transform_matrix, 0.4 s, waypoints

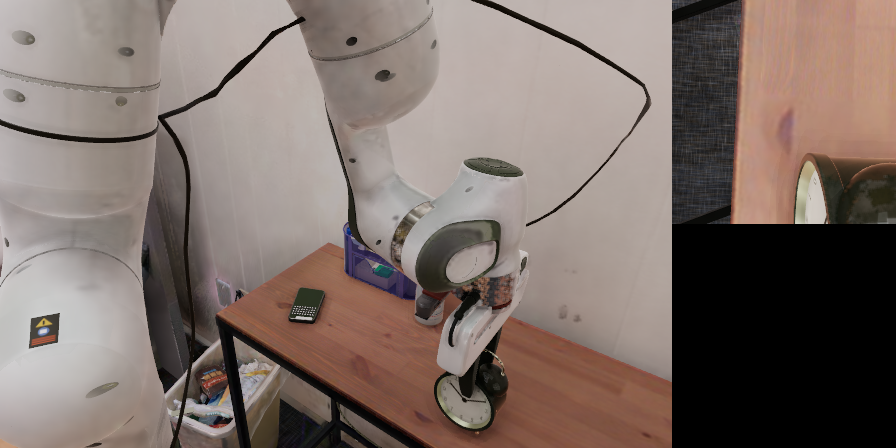R 421 -195 90, -1 1 -100, 100 0 -1, 50. Camera -120 -385 653, 68 56 -48, 62 -78 -3
matrix: 0.003 1.000 -0.009 0.421 1.000 -0.003 0.008 -0.195 0.008 -0.009 -1.000 0.090; gripper: 0.050

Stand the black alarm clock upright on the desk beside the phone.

matrix: -0.001 1.000 -0.005 0.423 1.000 0.001 0.004 -0.195 0.004 -0.005 -1.000 0.080; gripper: 0.043
